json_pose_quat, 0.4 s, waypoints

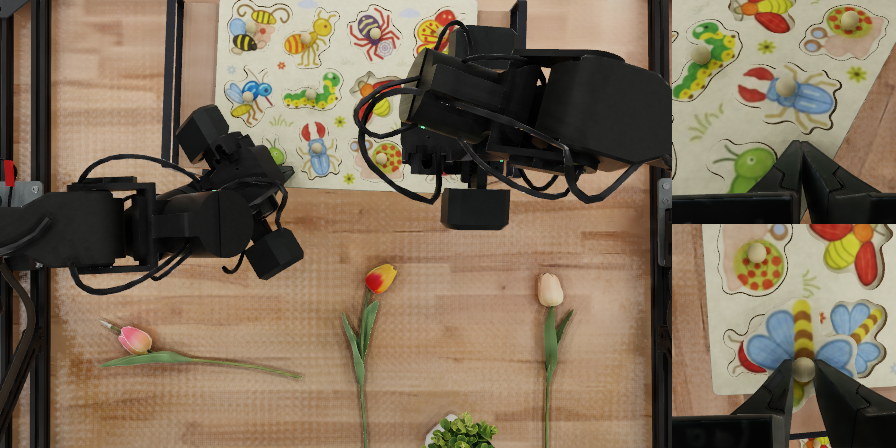R 105 -110 212, 11 20 -97, 99 -4 11, 11. L 69 73 164, 35 -61 -71, -86 -51 1, 0. Camera 3 5 871, 1 1 -100, 0 -100 -1
{"right": {"position": [0.105, -0.110, 0.212], "rotation": [0.032, -0.711, -0.693, -0.110], "gripper": 0.011}, "left": {"position": [0.069, 0.073, 0.164], "rotation": [0.195, 0.803, -0.456, 0.330], "gripper": 0.000}}

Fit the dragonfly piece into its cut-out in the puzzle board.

{"right": {"position": [0.149, -0.108, 0.194], "rotation": [0.049, -0.907, -0.401, -0.121], "gripper": 0.000}, "left": {"rotation": [0.196, 0.803, -0.456, 0.329]}}
